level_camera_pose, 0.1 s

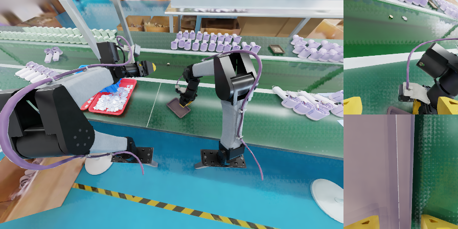R 70 556 399, -24 95 -21, 73 32 61, 29. L -119 322 464, 74 33 59, 67 -50 -55, 57. Camera 573, -3 86 50, 100 3 0
R518639350476595479573532561029 L470580366574533559567450445057

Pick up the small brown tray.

R517641350477595479573531561000 L470580366573533559567450445056
